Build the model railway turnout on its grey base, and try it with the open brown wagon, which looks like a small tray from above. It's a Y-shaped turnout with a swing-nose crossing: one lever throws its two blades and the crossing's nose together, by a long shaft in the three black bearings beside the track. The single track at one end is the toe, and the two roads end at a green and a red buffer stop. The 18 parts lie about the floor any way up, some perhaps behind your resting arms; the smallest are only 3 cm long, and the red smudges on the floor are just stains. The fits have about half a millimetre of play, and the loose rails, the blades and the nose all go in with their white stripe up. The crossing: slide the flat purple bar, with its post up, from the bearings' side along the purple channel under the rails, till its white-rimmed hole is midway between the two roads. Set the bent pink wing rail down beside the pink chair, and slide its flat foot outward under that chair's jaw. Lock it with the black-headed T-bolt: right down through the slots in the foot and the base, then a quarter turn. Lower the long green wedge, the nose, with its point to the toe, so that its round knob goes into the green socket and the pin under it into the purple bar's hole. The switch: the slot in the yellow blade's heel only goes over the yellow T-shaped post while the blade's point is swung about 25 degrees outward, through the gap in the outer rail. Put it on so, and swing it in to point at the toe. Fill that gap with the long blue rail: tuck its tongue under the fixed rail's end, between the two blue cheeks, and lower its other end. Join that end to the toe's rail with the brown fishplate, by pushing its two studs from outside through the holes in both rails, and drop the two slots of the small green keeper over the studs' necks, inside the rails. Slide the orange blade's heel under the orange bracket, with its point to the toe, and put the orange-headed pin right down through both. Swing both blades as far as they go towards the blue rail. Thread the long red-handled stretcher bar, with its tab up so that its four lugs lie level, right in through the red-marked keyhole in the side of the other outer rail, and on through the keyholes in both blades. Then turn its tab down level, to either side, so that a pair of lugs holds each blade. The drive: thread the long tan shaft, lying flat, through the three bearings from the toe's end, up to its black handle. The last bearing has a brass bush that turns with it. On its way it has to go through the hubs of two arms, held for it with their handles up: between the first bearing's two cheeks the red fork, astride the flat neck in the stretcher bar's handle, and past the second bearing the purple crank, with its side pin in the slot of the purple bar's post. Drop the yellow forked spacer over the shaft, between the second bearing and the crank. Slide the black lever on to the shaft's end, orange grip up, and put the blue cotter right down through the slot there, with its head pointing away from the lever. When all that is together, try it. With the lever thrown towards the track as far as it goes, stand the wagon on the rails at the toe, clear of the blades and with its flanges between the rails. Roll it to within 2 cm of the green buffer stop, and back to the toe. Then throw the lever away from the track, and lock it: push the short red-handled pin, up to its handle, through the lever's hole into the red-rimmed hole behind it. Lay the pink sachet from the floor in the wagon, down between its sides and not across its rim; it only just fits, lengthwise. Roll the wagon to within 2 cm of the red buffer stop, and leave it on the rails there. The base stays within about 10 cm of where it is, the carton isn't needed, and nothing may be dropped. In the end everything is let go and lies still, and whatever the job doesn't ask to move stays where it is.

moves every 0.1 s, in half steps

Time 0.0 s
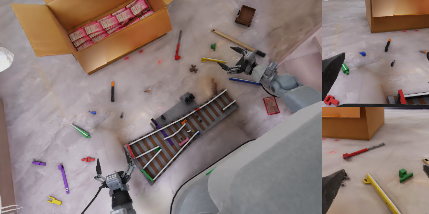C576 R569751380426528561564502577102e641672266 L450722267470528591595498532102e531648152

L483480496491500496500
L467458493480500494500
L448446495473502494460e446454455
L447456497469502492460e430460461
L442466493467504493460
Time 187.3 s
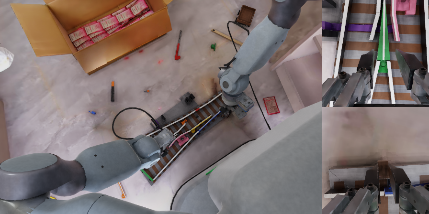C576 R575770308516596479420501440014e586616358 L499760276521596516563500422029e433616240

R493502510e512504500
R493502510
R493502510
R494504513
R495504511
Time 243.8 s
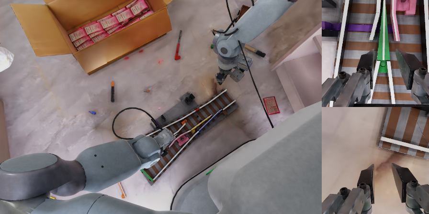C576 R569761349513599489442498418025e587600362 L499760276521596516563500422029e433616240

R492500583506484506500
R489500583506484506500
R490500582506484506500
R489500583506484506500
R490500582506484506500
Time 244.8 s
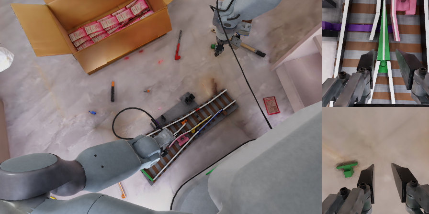C576 R565761386504600498470499405025e584602361 L499760276521596516563500422029e433616240

R493500551505490503500
R493500541503492502500
R489500536501492503500
R493498541502492504500
R493498533502494504500
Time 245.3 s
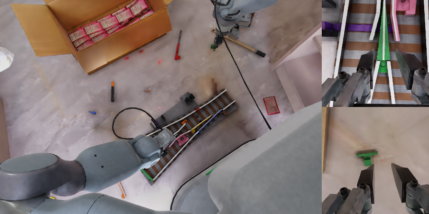C576 R565761395502600500476500403025e583605360 L499760276521596516563500422029e433616240

R494500524502494501500
R493500522
R492500519502496504500
R494500520502496504500
R498500518502496501500
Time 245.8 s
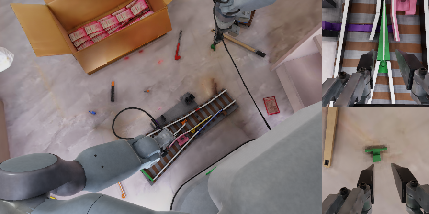C576 R564761399501600501480501402025e583606360 L499760276521596516563500422029e433616240

R495498518
R493498510
R492500505
R494500501
R494498501
R494498501
R494498501
R494498501
R494498501
R494498501
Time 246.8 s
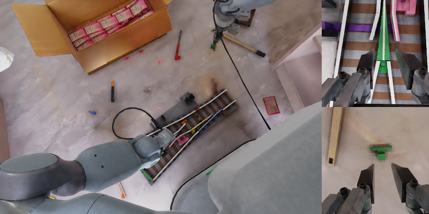C576 R564761401501600501480502402025e583608360 L499760276521596516563500422029e433616240

hold
hold
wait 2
R500518500499498502500
R502534501
R507530497
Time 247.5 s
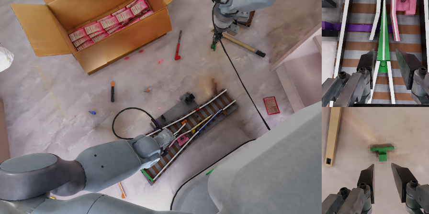C576 R564764401500600501482501402025e583611359 L499760276521596516563500422029e433616240

R502526497
R498524499
R499526497
R501520498
R498516499
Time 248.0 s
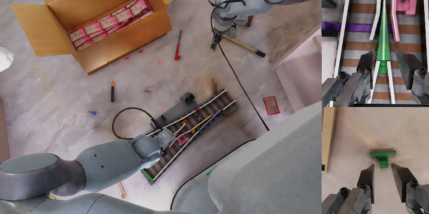C576 R564770401500600501482501402025e582617357 L499760276521596516563500422029e433616240

R498516499
R499514497
R499514497
R497514498
R498514496e511514498
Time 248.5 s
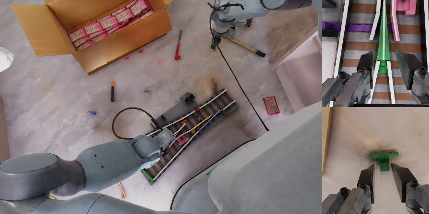C576 R564773401500600501482501402025e582621356 L499760276521596516563500422029e433616240

R499508497e512508500
R501504498
R503502502
R506502502
R504500501502500501475
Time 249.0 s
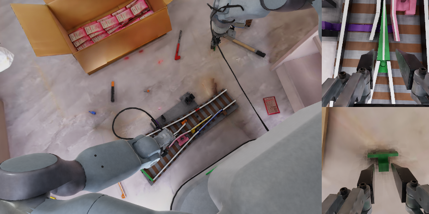C576 R564773401500600501482501402020e583622356 L499760276521596516563500422029e433616240

R503500499502500501475
R502500497500500500485
R502502497498500499488
R502502497499500502488
R501500498500500500488
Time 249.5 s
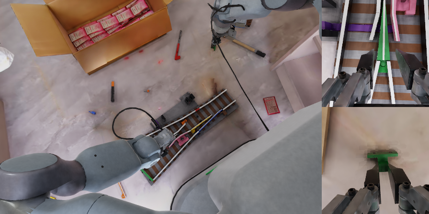C576 R564773401499600502482501402013e584621356 L499760276521596516563500422029e433616240

hold
hold
hold
hold
R499472473500516500490
R501444448500530500490
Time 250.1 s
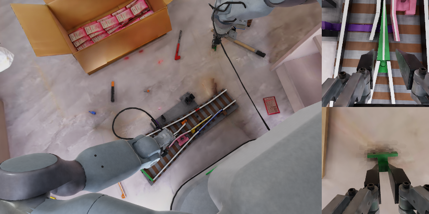C576 R565770399500600503474503403013e585617358 L499760276521596516563500422029e433616240

R499448425496528502490
R497468417496520502490
R499480413496516499490
R500484416497516501490
R500486419497514501490
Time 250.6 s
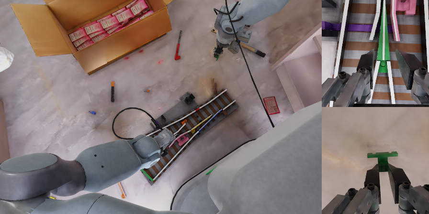C576 R565763381500600503458502410013e591603362 L499760276521596516563500422029e433616240

R502490416497514501490e505474503
R498494448499508502490e497484501
R502494449498506499490
R503494440500510500490
R500494419497512501490
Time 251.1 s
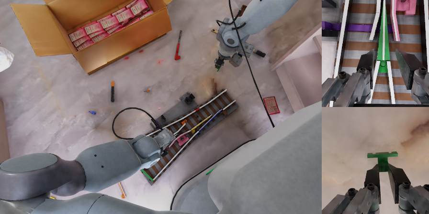C576 R565761366501600502449502414013e592600362 L499760276521596516563500422029e433616240

R502498446497508501490
R499498450499508502490
R500498441500512500490
R502498416497514501490
R499500447497508501490
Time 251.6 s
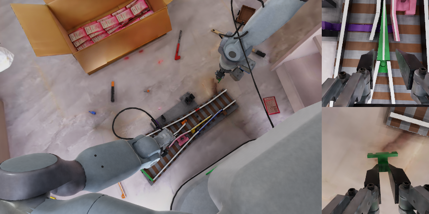C576 R565761352501600502442502419013e594600363 L499760276521596516563500422029e433616240

R503502447497508501490e491504499
R502502439500512500490e489508498
R504502417498512499490
R503502444497508501490
R499502447497510501490
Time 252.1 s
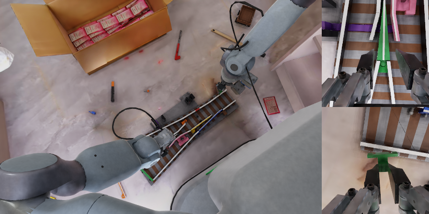C576 R565761339501600502434502425013e593603362 L499760276521596516563500422029e433616240

R501504448500514500490
R502504435497512501490
R503504444497510501490
R501502465499506502490
R501504472500508500490e492512497
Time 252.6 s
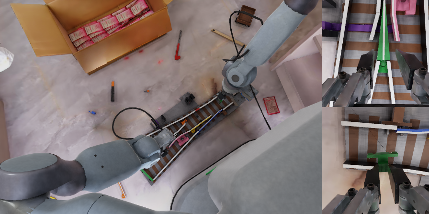C576 R566762328500600502428501431013e593607362 L499760276521596516563500422029e433616240

R501506477500512500490e492512497
R499506476498512499490
R501506479498510499490
R498504482500508500490
R500504481500508500490
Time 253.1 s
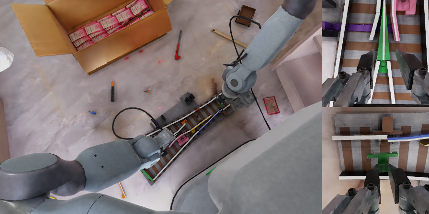C576 R566763324501600502422502438013e592609361 L499760276521596516563500422029e433616240

R500504481499508502490
R501504484499508502490
R502504489
R501502496
hold
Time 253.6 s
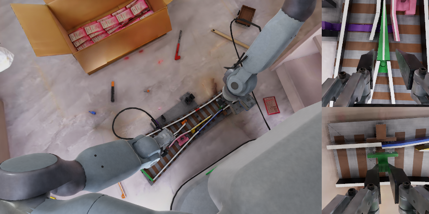C576 R566764321501600501419501441013e593611361 L499760276521596516563500422029e433616240

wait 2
R500506500
R501510498498500499490
R502514501
R497514501
R498510499
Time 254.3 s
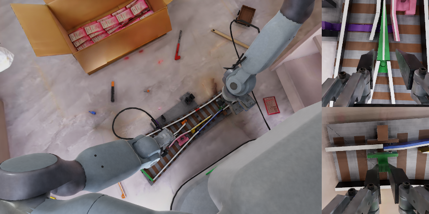C576 R566766321501600500419501441013e593613360 L499760276521596516563500422029e433616240

R498504499
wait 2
R498502499
R499502497
R501502496
R501502496
R503502495
R503502495
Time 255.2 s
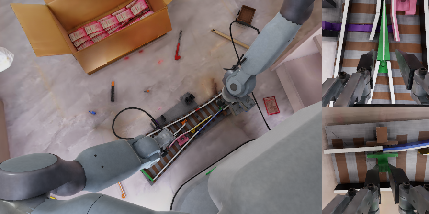C576 R566766321501600500419501441013e593614360 L499760276521596516563500422029e433616240

R503502495
R503502495
R502502497
hold
hold
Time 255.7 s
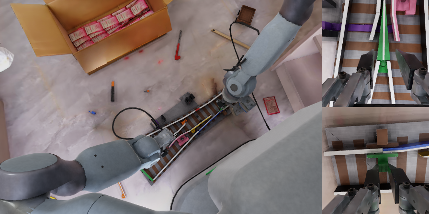C576 R567767320501600500419501441013e593614360 L499760276521596516563500422029e433616240

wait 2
R501502498
R499504497502500501490
R498504499
R499502497
R500502500
hold
R503502502
R503502502
R503502502
R503502502
hold
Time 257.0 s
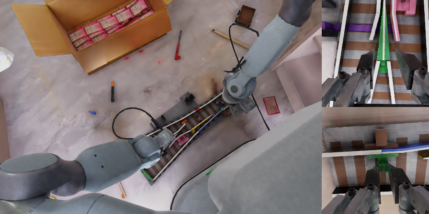C576 R567768320501600501419501441013e592615360 L499760276521596516563500422029e433616240

R500502500
hold
R497500498
R498500499
R500502500
R500504500
R498506499
R498506499
R500508500
R500504500
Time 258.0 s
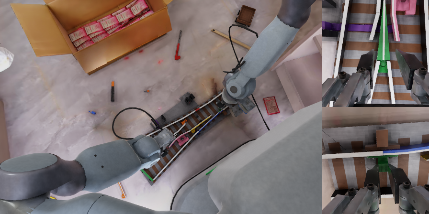C576 R567770320500600501419501441013e592616359 L499760276521596516563500422029e433616240

hold
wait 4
R500500500500500500514
R500500500500500500512
R500500500500500500510
hold
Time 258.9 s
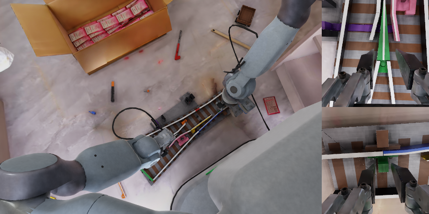C576 R567770320501600501419501441023e592616360 L499760276521596516563500422029e433616240

hold
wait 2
R500480500
R500460500
R498448499
R498448499
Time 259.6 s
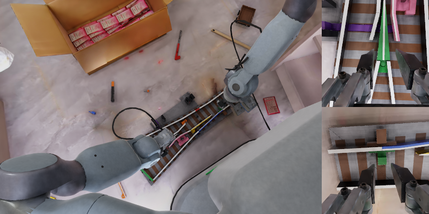C576 R567762320501600501420501441023e593611361 L499760276521596516563500422029e433616240

R498468499
R500488500
hold
hold
hold
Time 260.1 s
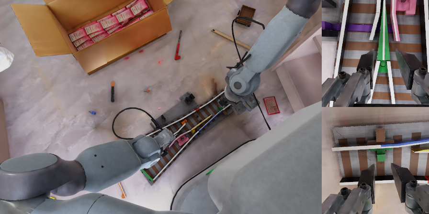C576 R567760320501600501419501441024e594609362 L499760276521596516563500422029e433616239

hold
L496488495509514501500
L491476492516530501500
L485474476517534504493
L479474470516534505493
L472478458513536506495
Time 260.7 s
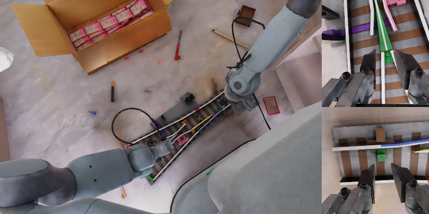C576 R567760320500600501419501441024e594608362 L496755273523594524539514409023e431609236

L467480455512536508500
L459484449511536509500e489464466
L457486446511536509500e489464462
L452490442510534511500
L453492441508534513500
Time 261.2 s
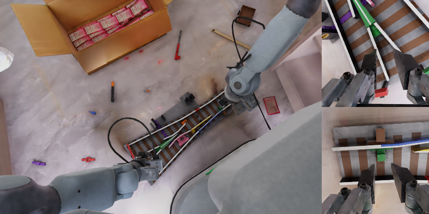C576 R567760320500600501419501441024e594608362 L485751261523594527505526404023e428600230

L470496462503518507500
L470498462502518508500
L458496454506530513500
L467500459502520511500
L464502460501520510500e499488487
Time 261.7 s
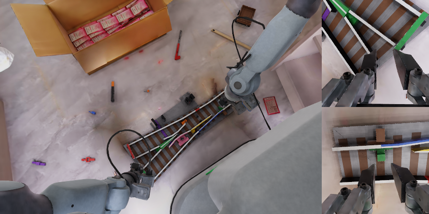C576 R567760320500600501419501441024e594608362 L477751252521594526483529406023e428595230

L455502456505530515500e498486484
L460504462502518511500
L465506463500520512500
L456508457504530517500
L448512447501534520500e499500490
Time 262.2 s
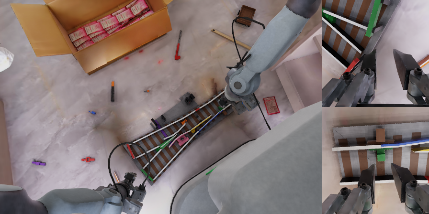C576 R567760320500600501419501441024e594608362 L468752242515596524457528415023e428594229

L451514447500534522500e498504484
L455514456502532523500
L460518455500532522500
L477512469497520512500e499508483
L480514472497520512500e497510472
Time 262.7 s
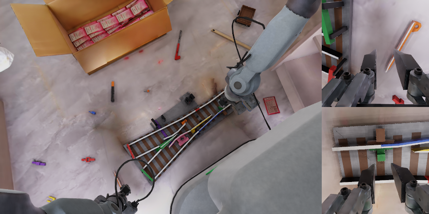C576 R567760320500600501419501441024e594608362 L460755232505597522432519429023e428596228

L475514484501522517500
L481514485501518513500
L488514485500518512500e500518486
L487516484499520516500e499520476
L489514491500516514500
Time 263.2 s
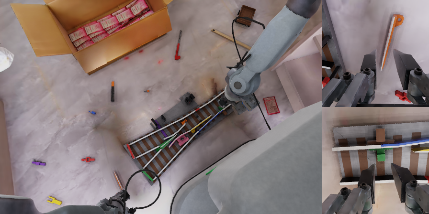C576 R567760320500600501419501441024e594608362 L456758228496597522419510443023e428600225

L494510494500512507500
L493512496499512509500e500514481
L491514496500514512500e500518474
L495516497500514512500
L494516498500516512500
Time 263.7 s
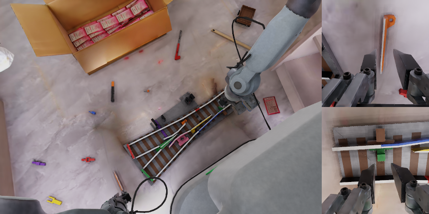C576 R567760320500600501419501441024e594608362 L454761227490597522411502454023e428605224

L498510499500510507500e500514488
Le499502473
hold
L498500503
hold
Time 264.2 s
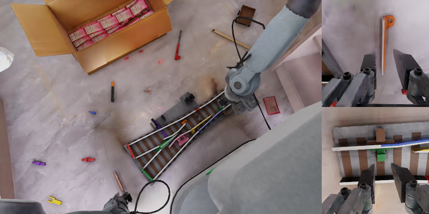C576 R567760320500600501419501441024e594608362 L455762227489597523410500456023e428607222

hold
L496516502
L495532504
L498526503e504520469
L498522503e503516459
L492524502
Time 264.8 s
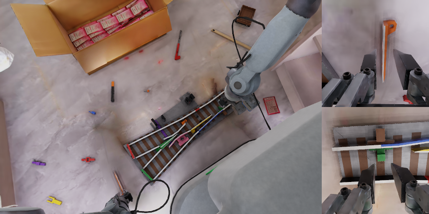C576 R567760320500600501419501441024e594608362 L454767227489597523410500456023e429611218

L494524506501498503500
L496516502
L501514503e503510473
L497514505e503510466
L493512503
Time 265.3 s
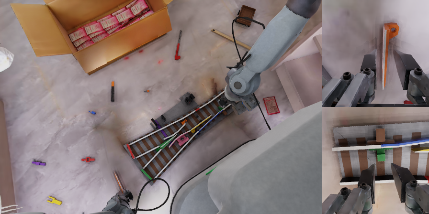C576 R567760320500600501419501441024e594608362 L454771228488597522410499455023e430614215

L495512504
L496514502
L497514505e504510486
L498508503e503506485
L496502499
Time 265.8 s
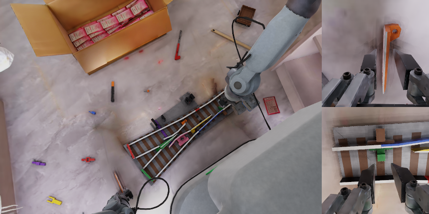C576 R567760320500600501419501441024e594608362 L454774228488597523410499456023e430616213

hold
hold
L497500501500500500478
L497500501500500500478
L497500501500500500487
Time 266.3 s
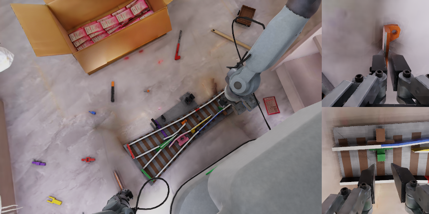C576 R567760320501600501419501441024e594608362 L454774228488597523410499456006e430616213

L497500501500500500496
L497500501500500500496
L497500501502500501496
hold
hold
hold
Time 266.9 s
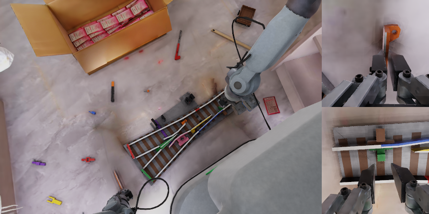C576 R567760320501600501419501441024e594608362 L454774229488596523410499456006e430615213

hold
L508456513499504497495
L520412528501510496495
L545402556503516492495
L565414573502522489495
L561434575502522489495e498456482
